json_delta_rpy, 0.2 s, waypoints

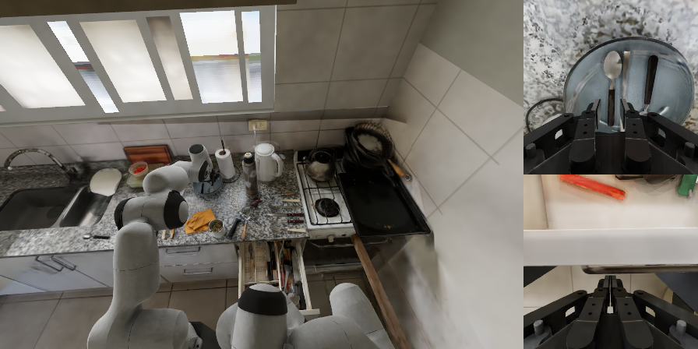R 44 -22 96, 1 0 -100, 5 -100 1, 1. L 778 294 271, 22 2 -97, -10 100 0, 25. Camera -67 -49 1268, 67 3 -75, 1 -100 -3

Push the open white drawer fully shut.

{"right": {"position": {"x": 24.6, "y": 2.2, "z": 1.8}, "rotation": {"roll": 0.2, "pitch": -0.8, "yaw": 0.2}, "grip": 0.00}, "left": {"position": {"x": -24.0, "y": 7.5, "z": 46.3}, "rotation": {"roll": -0.2, "pitch": 1.0, "yaw": -0.1}, "grip": 0.77}}
